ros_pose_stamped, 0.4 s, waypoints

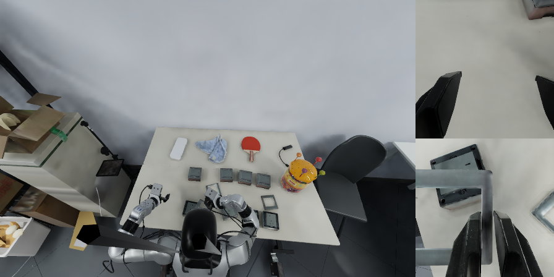R 239 -9 102, 18 65 -73, 89 -43 -16, 9. L 280 250 111, 71 -20 -67, -26 -97 0, 68. Camera -80 -26 1033, 65 3 -76, 5 -100 0
right_pose: {position: {x: 0.2390, y: -0.0086, z: 0.1018}, orientation: {x: -0.803, y: -0.471, z: -0.262, w: 0.253}}
right_gripper: {position: 0.0089}
left_pose: {position: {x: 0.2796, y: 0.2500, z: 0.1112}, orientation: {x: 0.907, y: -0.120, z: 0.399, w: 0.055}}
left_gripper: {position: 0.0677}

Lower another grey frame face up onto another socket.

right_pose: {position: {x: 0.2536, y: 0.0512, z: 0.0954}, orientation: {x: -0.758, y: -0.588, z: -0.195, w: 0.201}}
right_gripper: {position: 0.0043}
left_pose: {position: {x: 0.2796, y: 0.2500, z: 0.1111}, orientation: {x: 0.907, y: -0.120, z: 0.399, w: 0.055}}
left_gripper: {position: 0.0682}
